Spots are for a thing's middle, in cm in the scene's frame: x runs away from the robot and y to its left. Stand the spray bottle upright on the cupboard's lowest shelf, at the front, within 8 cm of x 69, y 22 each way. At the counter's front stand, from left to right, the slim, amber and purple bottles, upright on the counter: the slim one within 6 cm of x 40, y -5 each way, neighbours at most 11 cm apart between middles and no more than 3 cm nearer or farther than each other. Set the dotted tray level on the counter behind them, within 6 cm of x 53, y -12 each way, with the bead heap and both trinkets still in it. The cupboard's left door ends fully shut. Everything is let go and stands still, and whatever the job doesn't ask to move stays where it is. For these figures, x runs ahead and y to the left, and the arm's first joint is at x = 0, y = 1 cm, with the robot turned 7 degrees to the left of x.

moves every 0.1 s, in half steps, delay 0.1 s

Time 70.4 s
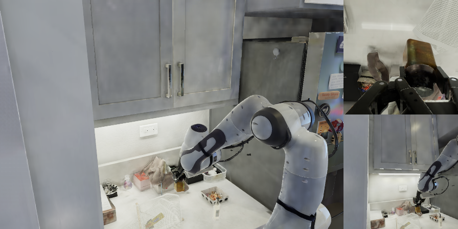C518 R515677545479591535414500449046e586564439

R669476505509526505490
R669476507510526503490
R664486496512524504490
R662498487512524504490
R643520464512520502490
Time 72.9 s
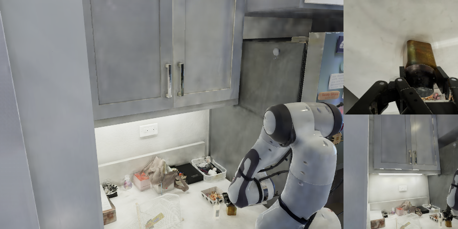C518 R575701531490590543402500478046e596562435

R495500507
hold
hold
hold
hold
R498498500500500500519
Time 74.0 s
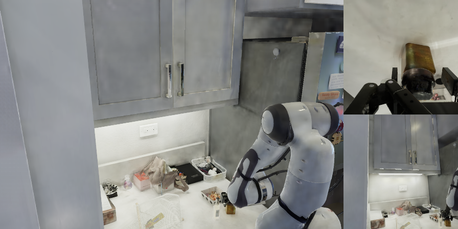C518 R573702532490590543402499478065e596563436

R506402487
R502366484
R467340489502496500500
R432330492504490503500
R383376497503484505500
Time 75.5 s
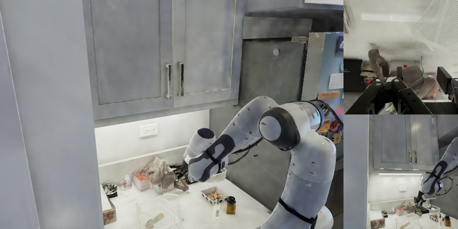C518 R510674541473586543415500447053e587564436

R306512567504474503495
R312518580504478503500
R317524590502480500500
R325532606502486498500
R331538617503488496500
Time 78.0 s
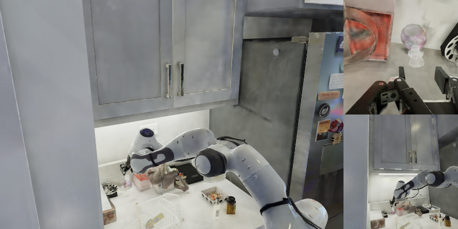C518 R440688584464584541425500434047e547613478

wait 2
R491514509
R481528519
R477542521
R475552519
R478550513
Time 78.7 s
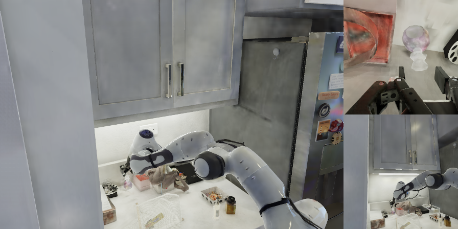C518 R439692586465584541425500434047e546617479

R483544508
R487524506
R489508504
R489498504
R492494503
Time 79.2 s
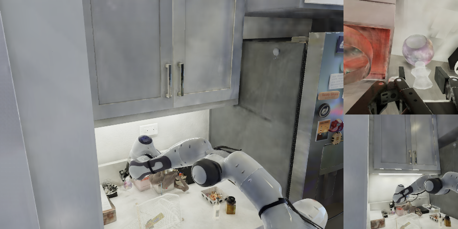C518 R438699587465584540425500434047e544625480

R492496501502500500460
R492498499502500500460
R494500499500500500460
R498502500500500500465
R500502502500502500475
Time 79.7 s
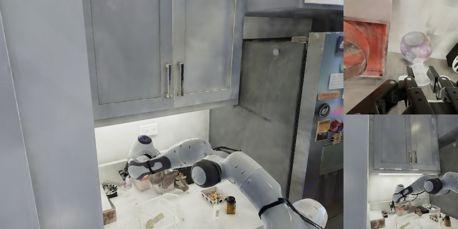C518 R437698587464584541425500434024e544625480

R502502502500502500478
R502502500500502500478
R502502500500500500478
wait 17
R505482495
R510464489
R526450459
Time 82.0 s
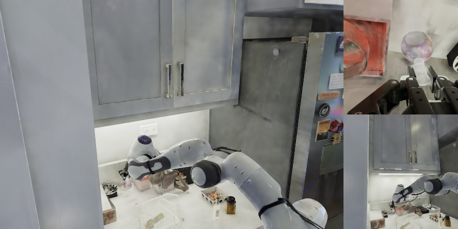C518 R437698587464584541425500434022e544624480

R540438431
R563430388498498498490
R584426353498496498490
R610424326497496495490
R640448302494496489490
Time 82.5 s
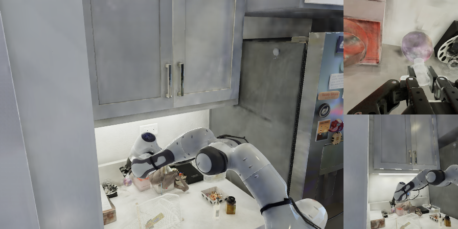C518 R439685580459580543426498433022e549607475

R676482293488496482490
R704514291485496478490
R731538316483500477490
R745540342483504481490
R747532385488512488490
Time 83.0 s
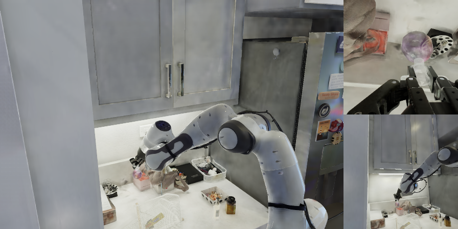C518 R460668559460581543426500432022e565579458

R733502425495516493490
R714480461500520498490
R701472481504524501490
R691472492506524501490
R686476497506526501490
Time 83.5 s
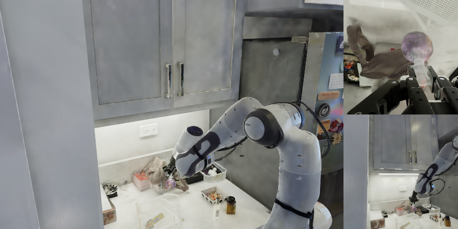C518 R502674551470585543417500444022e582566445

R684478501506526503490
R682478502506526503490
R679478506506524503490
R679478508506524501490
R676478510506524501490
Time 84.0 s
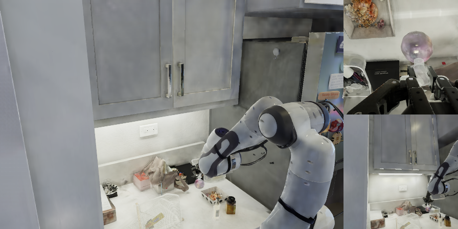C518 R539676554479585548408499461022e592563436

R674478511506524501490
R672488501506526501490
R669500490506528501490
R649522463506528501490
R632542442506526499490
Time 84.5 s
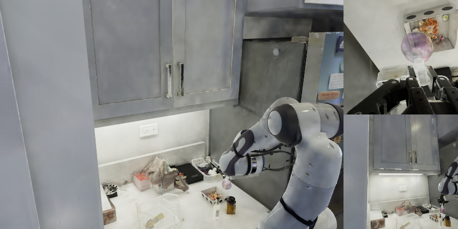C518 R574679555489585551402499481022e598562432

R601552434506522499490
R576554434506518499490
R541552457506512501490
R517552480506506501490
R498542500506502501490
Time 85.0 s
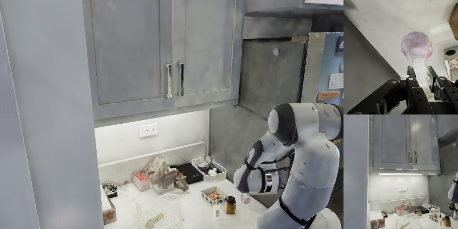C518 R594691542498585552400500495022e599562432

R492536513
R491522519
R491514521
R489506523506498501490
R489506521
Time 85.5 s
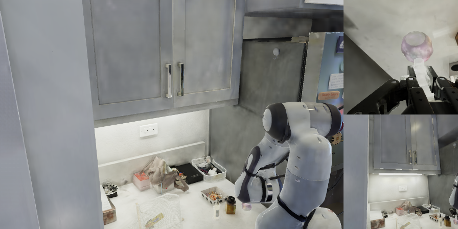C518 R595699541498585553400500496022e598563440

R489506519
R489506517
R488506514
R488506514
R488506514
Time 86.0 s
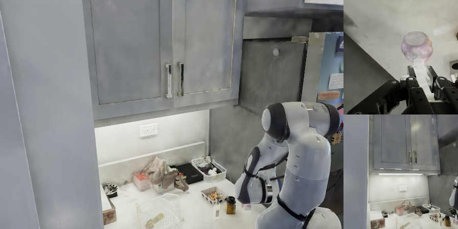C518 R595699541498584555400500497022e598564442

R488506514
R490506513
R493506509
R495506505
R497506504
R498506500
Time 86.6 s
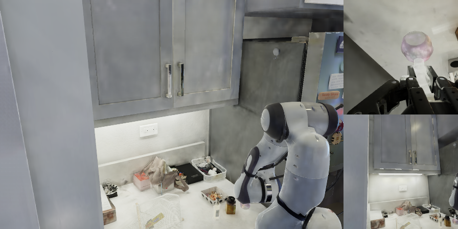C518 R594699543498583555400500496022e598564443

R500506498
R500506498
R500506498
R500506498498500500524
R500504498498500500524
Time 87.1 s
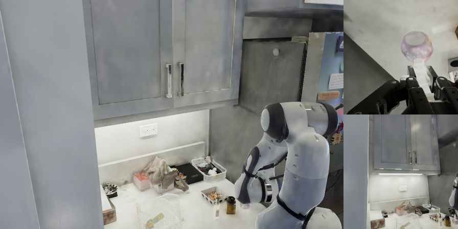C518 R593699543498583555400500495022e598564444

R500504498498500500524
R500496500500500500515
R500464498502500500507
R501440492
R501402480
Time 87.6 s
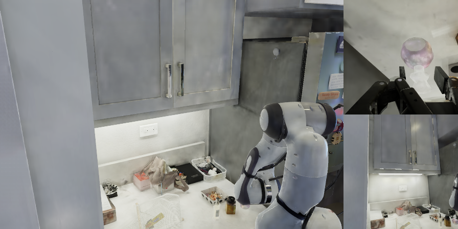C518 R593701543498584554400500495046e598564443

R503368466
R504350456
R506346448
R506374444
R504404446
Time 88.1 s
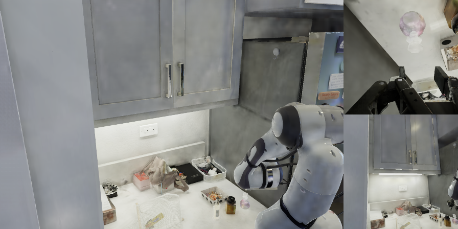C518 R593681542498584554400500496046e599561421

R503444454
R501472464
R502490472
R501498476
R503496482
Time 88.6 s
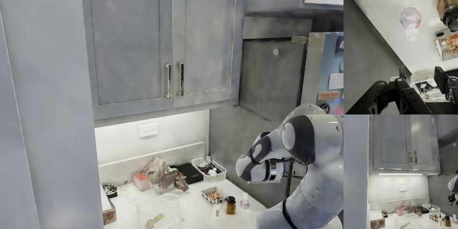C518 R594672538498584555400500496046e599563405

R502494488
R501494494
R498496498
hold
hold
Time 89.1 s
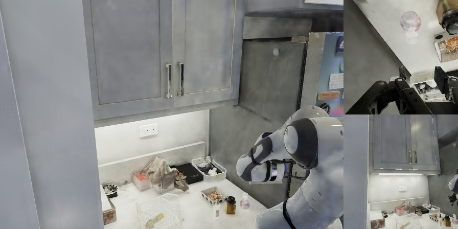C518 R594671536498584555400500495046e599563402

R499502504
R499502504
R499502504
R499502504
R499502504
R499502504
R499502504
R499502504
R499502504
R499500504
R499500504
R499498504
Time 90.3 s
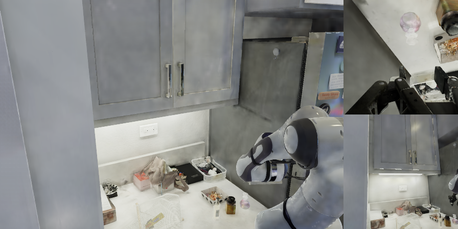C518 R594671536498584554400500495046e599563402

R499498506
R499498504
R499498504
hold
hold
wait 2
